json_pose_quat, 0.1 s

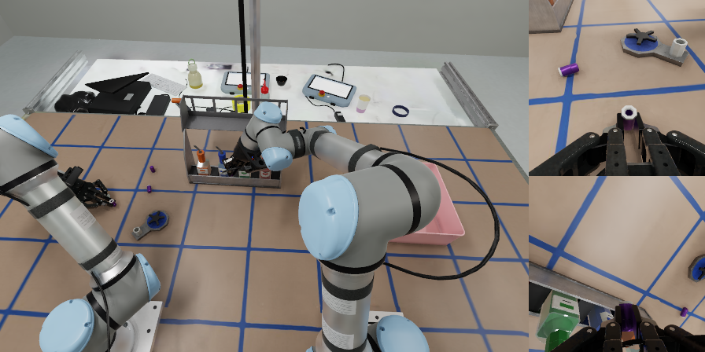R 542 70 155, 3 42 -91, -56 76 33, 16. L 471 546 26, -8 -81 -58, -100 10 0, 16. Camera -110 -63 949, 63 1 -78, 4 -100 1
{"right": {"position": [0.542, 0.070, 0.155], "rotation": [0.075, -0.281, 0.935, 0.201], "gripper": 0.016}, "left": {"position": [0.471, 0.546, 0.026], "rotation": [0.341, 0.596, -0.658, 0.309], "gripper": 0.016}}

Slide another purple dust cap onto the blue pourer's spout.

{"right": {"position": [0.573, 0.042, 0.177], "rotation": [0.096, -0.426, 0.882, 0.176], "gripper": 0.000}, "left": {"gripper": 0.000}}
